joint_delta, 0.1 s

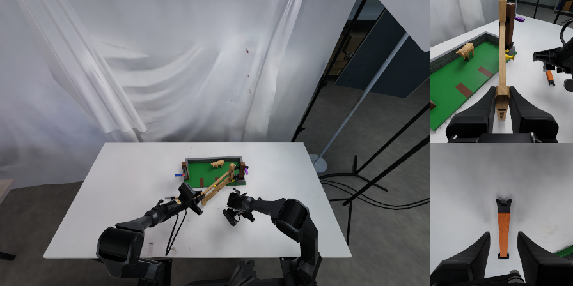R joints 50 114 -64 -27 55 -55, 265 -108 34, 21 -33 -92, 84 54 0, 37. L joints -14 87 -25 59 -40 -31, 300 112 139, 56 -68 -47, -77 -63 -1, 18. Camera -99 50 967, 66 -1 -75, -2 -100 -1

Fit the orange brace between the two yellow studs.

R491511515482474511501 L500500500500500500482
